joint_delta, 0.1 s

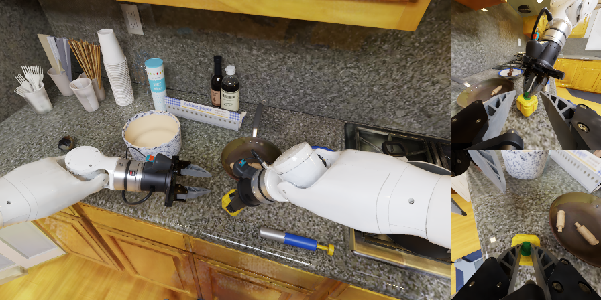R joints 36 -66 -44 -100 116 25 4, 490 47 66, 32 47 -82, 84 -55 1, 12. L joints -9 -23 33 -86 -84 -18 -56, 471 119 120, 21 -95 -21, -98 -21 0, 46. Camera 87 -15 668, 68 15 -72, 21 -98 0

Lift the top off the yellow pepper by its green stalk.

R531509512499512528515488 L502496500500500499504499
